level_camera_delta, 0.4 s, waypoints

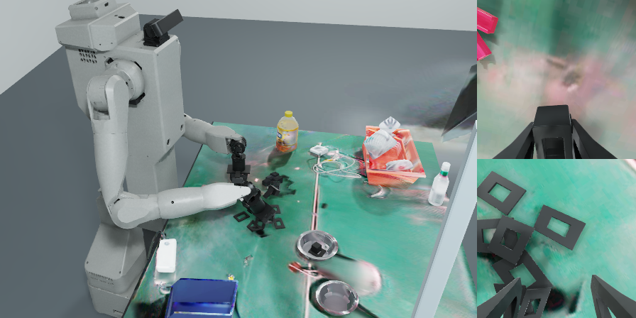R 113 1257 1424, 41 86 31, 61 -1 -79, 60. L 3 1299 1688, 1 100 -6, -100 2 7, 31. Camera 1324, 0 56 83, 100 0 0

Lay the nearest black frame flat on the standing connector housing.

R404516566505503495506 L500500500500501500491
